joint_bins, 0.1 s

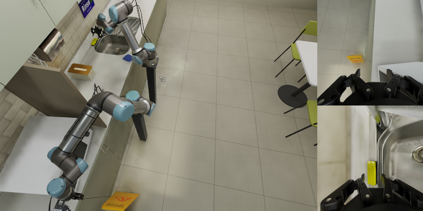R joints 59 -59 103 -162 -73 -118, 714 -497 82, 53 1 -85, -85 -1 -53, 58. L joints 160 -56 71 -118 -94 155, 160 1070 187, 15 19 -97, 98 7 16, 88. Camera -353 928 1293, 10 -47 -87, -98 -21 0

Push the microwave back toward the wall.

128 128 128 128 128 128 169 128 128 127 129 128 128 255
